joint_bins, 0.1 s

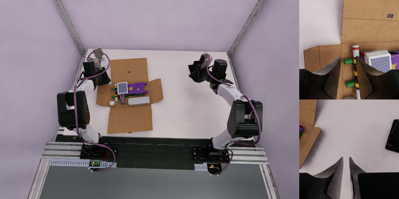R joints 0 91 58 4 -34 -4, 434 -211 156, 72 56 -40, 52 -83 -21, 10. L joints 8 95 57 -4 15 -11, 427 315 88, 74 -16 -65, 7 -95 31, 26. Camera -187 29 930, 49 1 -87, 3 -100 0

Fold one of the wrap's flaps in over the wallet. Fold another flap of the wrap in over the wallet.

130 136 128 137 121 126 0 137 129 122 141 141 134 34
